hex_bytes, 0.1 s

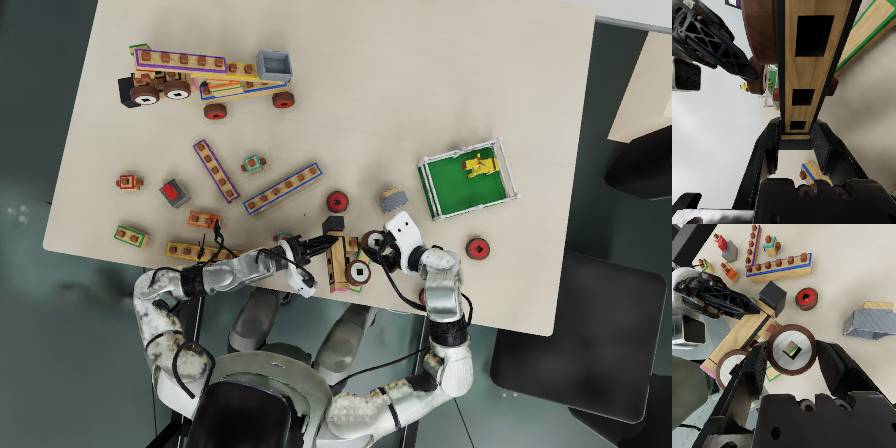R 82 808 20, -63 71 31, 71 37 60, 51. L -9 833 19, 87 41 27, -34 90 -26, 31. Camera 935, 0 100 7, 100 0 0

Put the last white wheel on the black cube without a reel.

8167EB82882A80C7EADD88008148077EB7F1839FFF
